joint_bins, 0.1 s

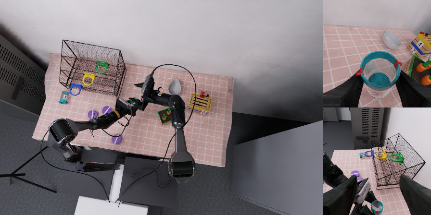R joints 10 83 -77 68 64 -90, 306 -42 373, 24 89 -38, 97 -21 11, 65. L joints -45 104 -38 -4 -40 -24, 333 -11 116, 70 -59 -41, -47 -81 36, 48. Camera -6 -209 1212, 29 4 -96, 14 -99 1

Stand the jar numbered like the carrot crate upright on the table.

129 126 130 129 125 128 165 127 131 128 124 128 136 8
